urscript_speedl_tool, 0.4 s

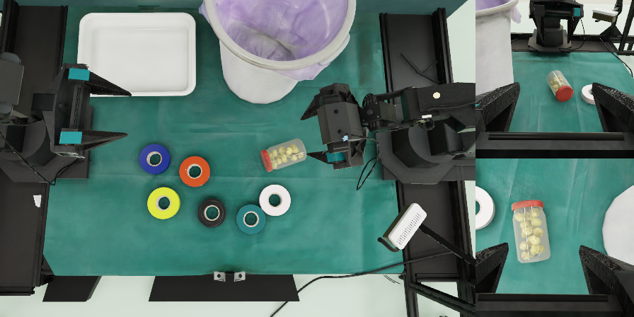R 160 610 147, -57 82 -2, -16 -8 98, 67. L -181 515 160, 100 6 -3, -3 -3 -100, 67. Camera 785, 3 99 16, 100 -3 0

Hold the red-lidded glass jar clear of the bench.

speedl(in_tool([-0.023, -0.020, 0.114, 0.14, -1.12, -0.11]), a=5) # right
rq_move(0) # right
speedl(in_tool([0.000, 0.000, 0.000, 0.00, 0.00, 0.00]), a=5) # left
rq_move(0) # left
